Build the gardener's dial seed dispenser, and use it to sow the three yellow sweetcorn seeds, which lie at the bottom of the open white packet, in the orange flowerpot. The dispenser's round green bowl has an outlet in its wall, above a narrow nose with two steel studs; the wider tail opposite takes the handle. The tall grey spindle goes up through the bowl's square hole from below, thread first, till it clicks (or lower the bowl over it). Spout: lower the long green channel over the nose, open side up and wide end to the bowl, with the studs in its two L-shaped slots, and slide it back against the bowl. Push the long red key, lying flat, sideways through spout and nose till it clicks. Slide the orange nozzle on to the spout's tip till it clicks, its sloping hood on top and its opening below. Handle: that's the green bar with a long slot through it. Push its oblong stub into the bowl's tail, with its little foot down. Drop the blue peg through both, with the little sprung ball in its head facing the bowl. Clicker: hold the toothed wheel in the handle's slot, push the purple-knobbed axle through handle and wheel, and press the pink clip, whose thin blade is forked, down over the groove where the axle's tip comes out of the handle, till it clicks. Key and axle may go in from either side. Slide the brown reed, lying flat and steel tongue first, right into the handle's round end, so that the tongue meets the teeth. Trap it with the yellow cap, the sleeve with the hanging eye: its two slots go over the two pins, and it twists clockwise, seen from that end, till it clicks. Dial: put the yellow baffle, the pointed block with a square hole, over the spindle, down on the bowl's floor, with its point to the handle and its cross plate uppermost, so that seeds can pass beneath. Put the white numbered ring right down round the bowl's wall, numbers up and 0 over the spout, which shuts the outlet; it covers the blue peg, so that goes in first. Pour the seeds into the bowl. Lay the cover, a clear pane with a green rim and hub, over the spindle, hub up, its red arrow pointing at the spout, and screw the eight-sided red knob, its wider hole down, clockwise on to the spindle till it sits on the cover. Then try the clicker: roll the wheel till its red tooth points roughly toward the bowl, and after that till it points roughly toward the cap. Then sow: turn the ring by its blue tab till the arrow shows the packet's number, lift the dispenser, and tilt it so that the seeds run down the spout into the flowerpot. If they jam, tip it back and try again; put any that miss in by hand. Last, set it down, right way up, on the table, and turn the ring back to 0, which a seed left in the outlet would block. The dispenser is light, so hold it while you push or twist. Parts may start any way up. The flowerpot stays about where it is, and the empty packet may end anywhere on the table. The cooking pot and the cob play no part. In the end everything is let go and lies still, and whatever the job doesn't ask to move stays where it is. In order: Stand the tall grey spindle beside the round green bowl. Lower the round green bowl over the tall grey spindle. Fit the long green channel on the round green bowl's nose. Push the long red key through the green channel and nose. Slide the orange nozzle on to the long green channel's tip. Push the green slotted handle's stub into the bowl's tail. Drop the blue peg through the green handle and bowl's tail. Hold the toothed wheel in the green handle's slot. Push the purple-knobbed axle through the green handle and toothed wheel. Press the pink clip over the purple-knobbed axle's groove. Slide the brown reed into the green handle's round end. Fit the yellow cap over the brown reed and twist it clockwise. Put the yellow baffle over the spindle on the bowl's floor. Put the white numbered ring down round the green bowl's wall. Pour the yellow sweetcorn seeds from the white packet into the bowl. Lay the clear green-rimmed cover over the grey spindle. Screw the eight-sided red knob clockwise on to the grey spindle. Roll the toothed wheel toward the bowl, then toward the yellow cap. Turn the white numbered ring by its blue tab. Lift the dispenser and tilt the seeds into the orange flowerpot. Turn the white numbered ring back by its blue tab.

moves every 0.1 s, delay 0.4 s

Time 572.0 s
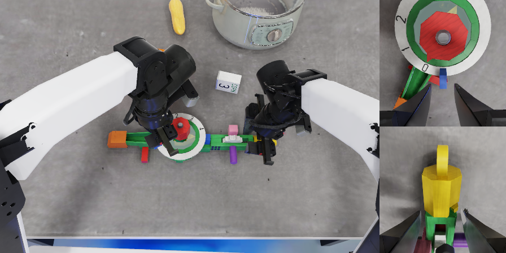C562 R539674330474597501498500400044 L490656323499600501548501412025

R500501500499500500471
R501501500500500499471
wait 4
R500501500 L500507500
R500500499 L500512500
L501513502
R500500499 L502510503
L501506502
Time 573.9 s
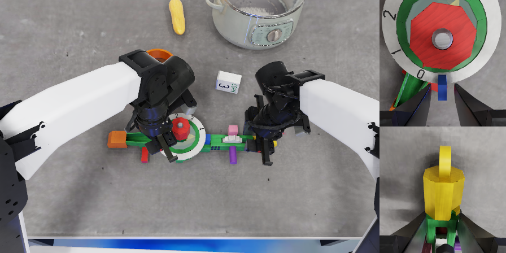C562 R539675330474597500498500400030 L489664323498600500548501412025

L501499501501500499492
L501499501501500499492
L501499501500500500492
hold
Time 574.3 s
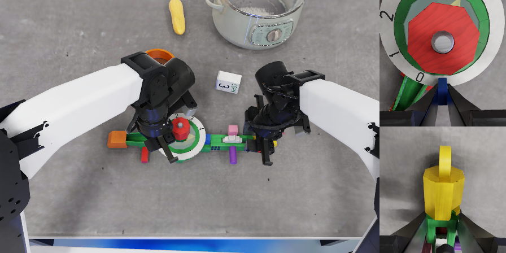C562 R539675330474597500498500400030 L489665323498600499547500412009

L501499501
hold
L501499501
L501499501
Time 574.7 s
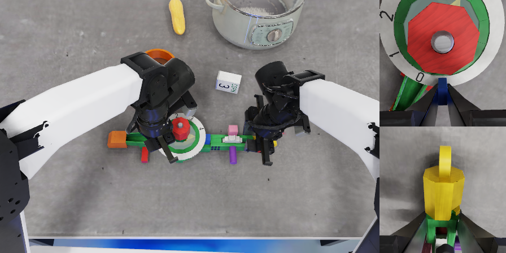C562 R539675330475597501498500400030 L489665323498600499547500412009

L501499501
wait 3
L503499498501492499492
L505499494501484499491
L507500492501479500491
L508500492501477500491
L509499493501476500491
L509499494501476499491
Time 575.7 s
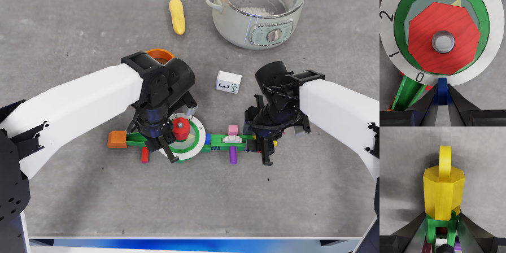C562 R539675330475597501498500400030 L490665322498600499551500414009

L510499495501476499491
L510500495501476500491
L511499496501477500491
L511499497501477500491
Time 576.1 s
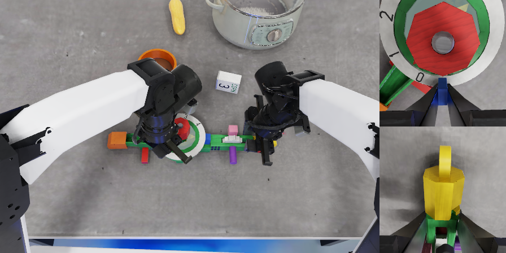C562 R539675330475597501498500400030 L492665319497600498572501431009

L511499498502476500491
L512500498502476500491
L512499499502476500491
L512499501502476500491
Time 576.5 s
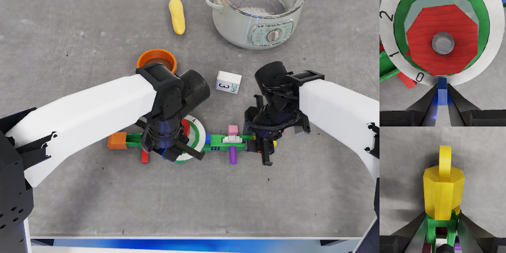C562 R539675330475597501498500400030 L496665317497600497588501453009

L512499502502476500491
L511499503502477500491
L511499504502477500492
L511500505503477501491
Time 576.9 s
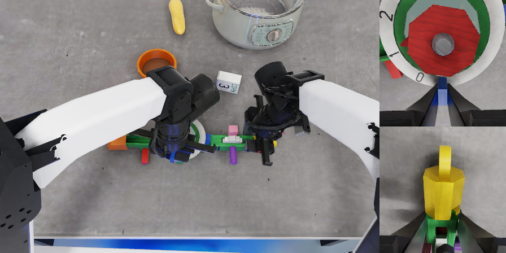C562 R539675330475597501498500400030 L499665316498600497598502480009

L511500505503476501492
L510500506503476501492
L509500507502476501491
L509500508502477502492
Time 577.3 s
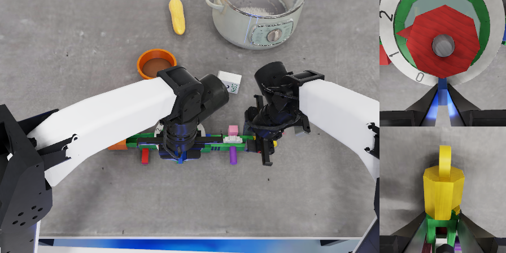C562 R539675330475597501498500400030 L503665316498600496600502504009

L508500508502477502492
L508500509503476502491
L508500509503476502491
L507500510503476502491
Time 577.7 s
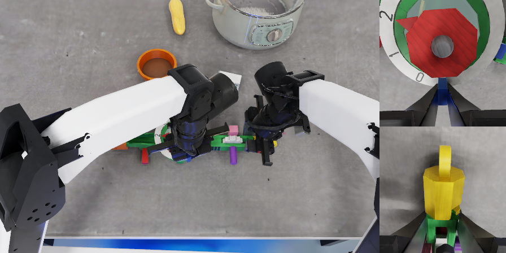C562 R539675330475597501498500400030 L507665317499600495594502535009

L503500507503485502491
L502500507502486502491
L502500508502485502491
L502500508502485502491
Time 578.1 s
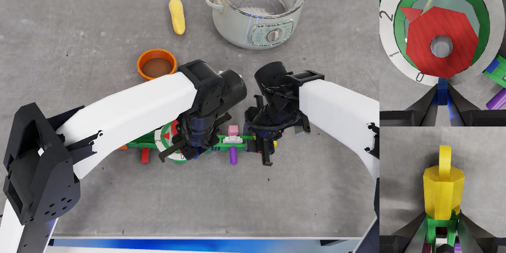C562 R539675330475597501498500400030 L510665319499600495582503557009

L502500508502485502491
L502500509502484501491
L502500509502484501491
L500500507502490501491
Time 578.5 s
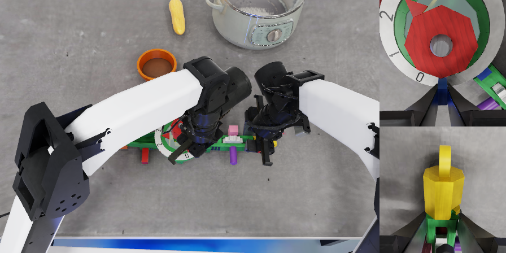C562 R539675330475597501498500400030 L512665321499600496568504573009

L499501504502495502491
L498501503502498502491
L498500503
L498500503
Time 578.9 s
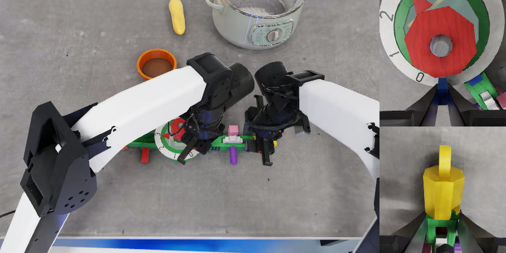C562 R539675330475597501498500400030 L514665323500600496555503583009

L498500503
L497501502
L498501502
L498500503
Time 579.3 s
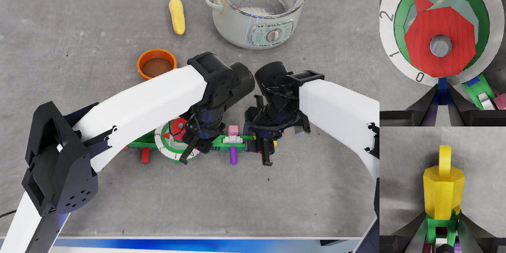C562 R539675330475597501498500400030 L514665324500600496553503585009

L497500502
L497500502
L498500503
L498501503
L497501502
L498500503
L499500502501500501491
L500500501500500500491
L500500501500500500514
L500500501500500500514
L500500501501500501511
L497501501
L497502500
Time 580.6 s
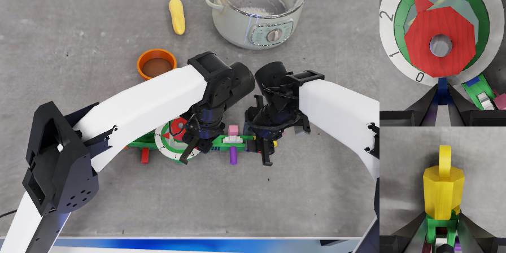C562 R539675330475597501498500400030 L514665324500600496553503585009

L496502500
L496502500
L496502500
R499500499 L496502500
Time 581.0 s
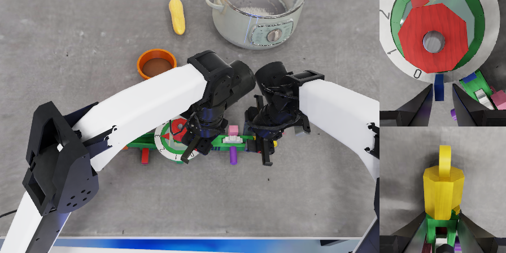C562 R539675330475597501498500400030 L515664324502600496553503585021

R500500499500500500514 L496502500
R499500499500500500514 L496502500
R499500499500500500512 L497502500
R502499502 L498501500
R503500503
R503500503
R503500503
R507485502 L499488500502502501500
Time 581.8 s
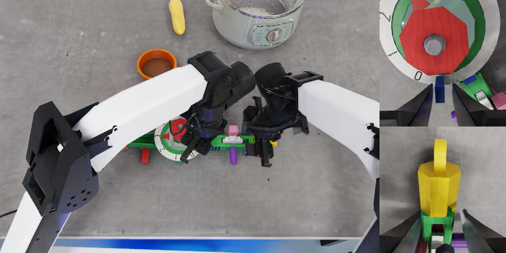C562 R538675329474596499499499400042 L514664324500600497553503585021

R511471502 L498475500504505501500
R521466500504501496500 L496476501508508503500
R528470496506500494500 L494484501511511505500
R527479495505499494500 L494493502510510505500
R530484494506499494500 L495495503509509505505
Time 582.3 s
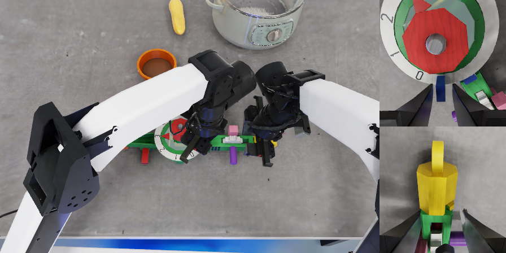C562 R538674328474597499498498400042 L514664324499600497553503585021

R534487492508499493500 L495495505510509505505
R538485493509499491500 L495495504511510505500
R538484494510498491500 L496495504511510505507
R539485493510498491500 L496495504511510505507
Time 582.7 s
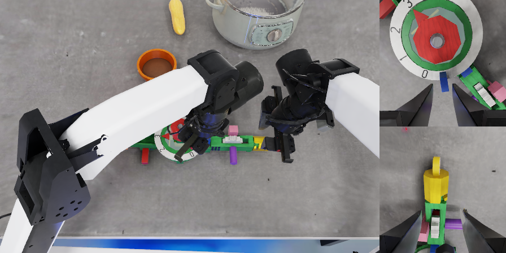C562 R547661327478597505498504400042 L512657324494599509563496577022

R539485493509498491500 L495496504511510505500
R538485493509498491500 L495495504511509506507
R538485493509498490500 L496495505511509507507
R539484493509498490500 L496495505510509507500
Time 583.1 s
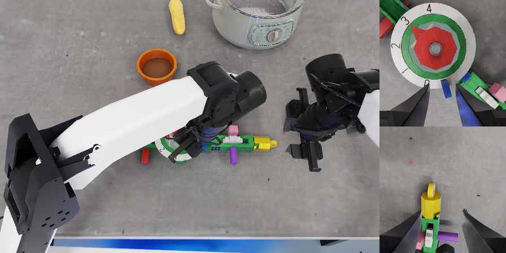C562 R557657324484598513499513401042 L511655325490597521571492570028

R539484493509498490500 L495496505510509507507
R539484492509498490500 L495495505510509507507
R537484493509498490500 L496495504510508507500
R525489497506498493500 L498495504507506505500
